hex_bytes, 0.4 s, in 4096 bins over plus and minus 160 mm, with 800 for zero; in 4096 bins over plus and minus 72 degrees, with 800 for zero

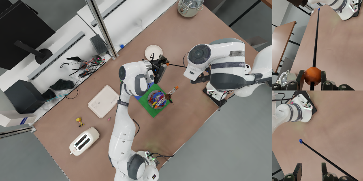R 393 667 238, 49 85 17, -84 52 -15, 34. L 196 704 280, 78 52 35, -21 74 -64, 28. Camera 1181, 0 99 14, 100 0 0

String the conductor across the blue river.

8838108A887B6F56259A07FA8037FF800800800FFF
